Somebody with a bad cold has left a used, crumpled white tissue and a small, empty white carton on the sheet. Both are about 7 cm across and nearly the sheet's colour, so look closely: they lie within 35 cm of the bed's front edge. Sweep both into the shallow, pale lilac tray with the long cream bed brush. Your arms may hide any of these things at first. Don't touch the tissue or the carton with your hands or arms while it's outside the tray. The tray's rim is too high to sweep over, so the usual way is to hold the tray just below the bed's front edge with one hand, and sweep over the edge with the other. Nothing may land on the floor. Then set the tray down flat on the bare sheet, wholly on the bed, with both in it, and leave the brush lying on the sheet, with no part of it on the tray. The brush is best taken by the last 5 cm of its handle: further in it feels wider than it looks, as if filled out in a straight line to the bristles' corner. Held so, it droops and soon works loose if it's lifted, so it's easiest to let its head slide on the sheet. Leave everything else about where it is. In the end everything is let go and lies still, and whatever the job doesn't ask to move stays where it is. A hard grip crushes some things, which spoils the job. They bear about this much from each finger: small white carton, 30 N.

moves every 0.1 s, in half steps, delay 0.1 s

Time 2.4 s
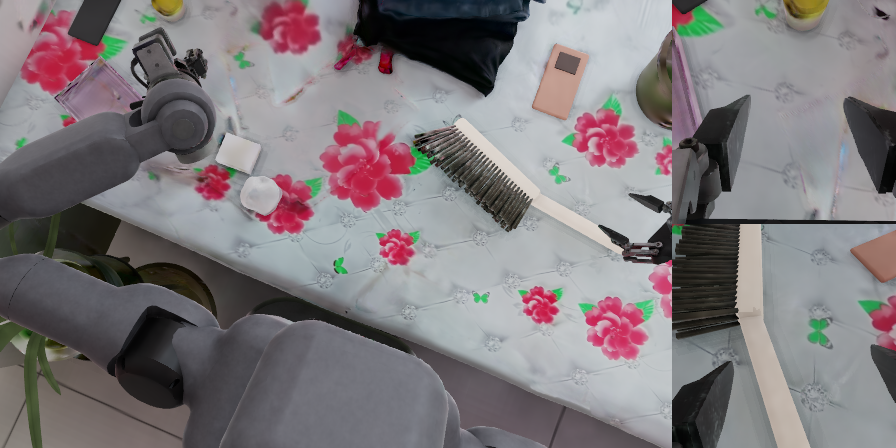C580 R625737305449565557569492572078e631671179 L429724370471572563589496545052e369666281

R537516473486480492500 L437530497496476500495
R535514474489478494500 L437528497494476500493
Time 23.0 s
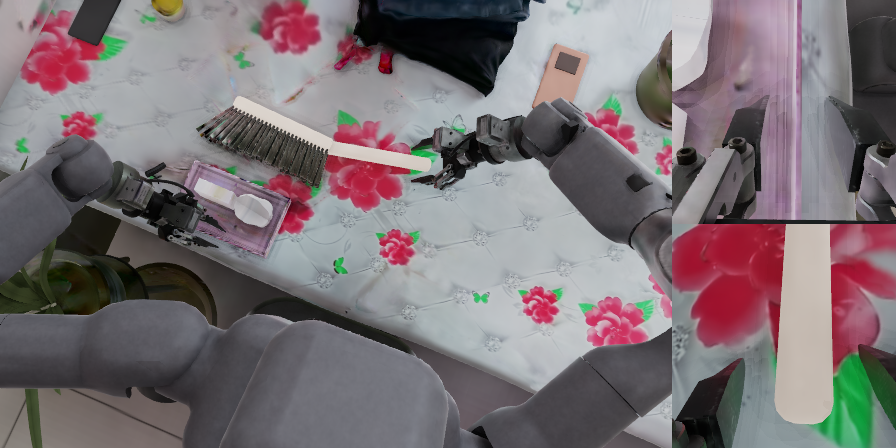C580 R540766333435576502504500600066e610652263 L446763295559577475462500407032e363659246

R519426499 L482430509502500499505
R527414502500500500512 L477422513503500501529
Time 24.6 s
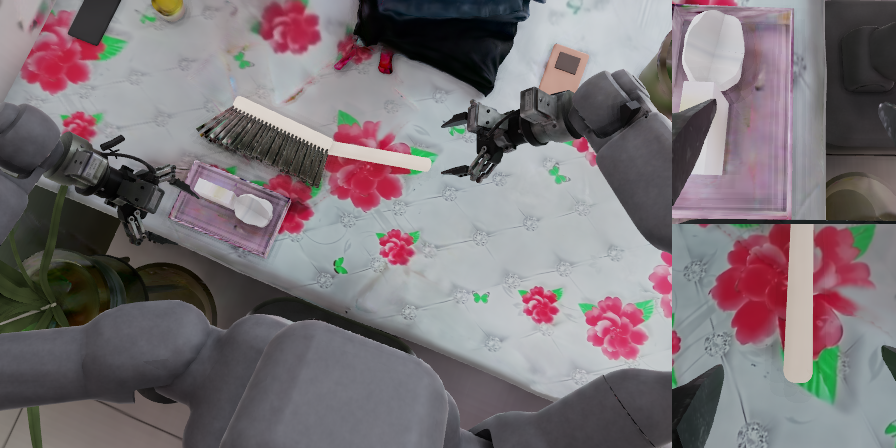C580 R549741333436576502504501600088e613640253 L437738299559577476462500407088e365651236

hold
hold
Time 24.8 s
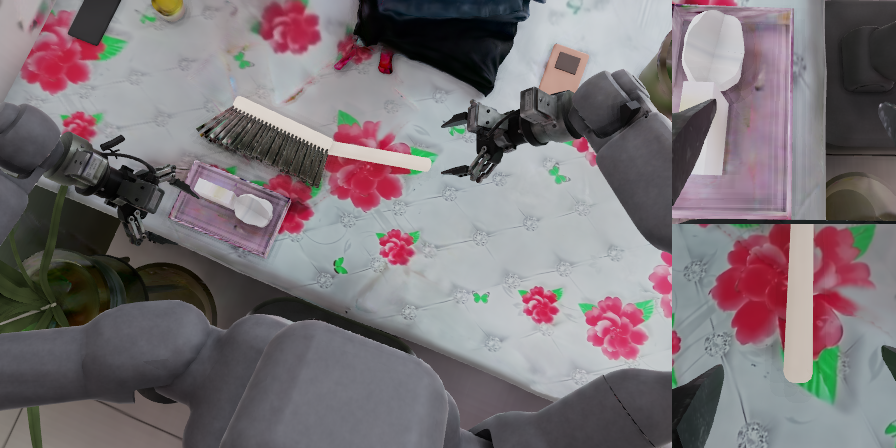C580 R549741333436576502504501600088e613640253 L437738299559577476462500407088e365651236

hold
hold
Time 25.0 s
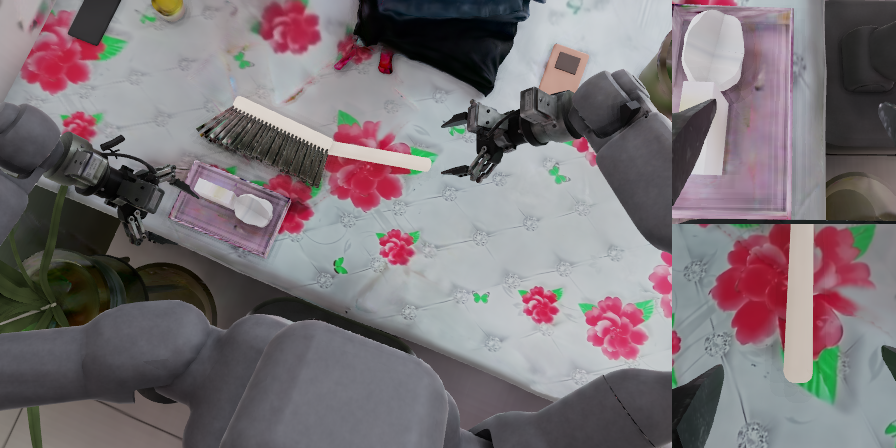C580 R549741333436576502504501600088e613640253 L437738298559577476462500407088e365651236

done
